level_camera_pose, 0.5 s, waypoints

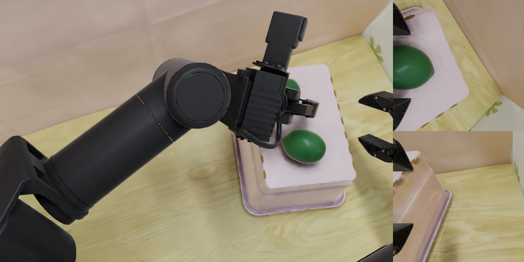R 313 681 280, -32 73 60, 14 66 -73, 69. L 160 663 317, 35 84 42, 91 -19 -38, 83. Camera 825, 0 93 36, 100 0 0
R578670320468573560514566427069 L540666329535584542591481462083

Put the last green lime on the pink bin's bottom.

R578670320468573560514566427068 L540663329535584542591481463085
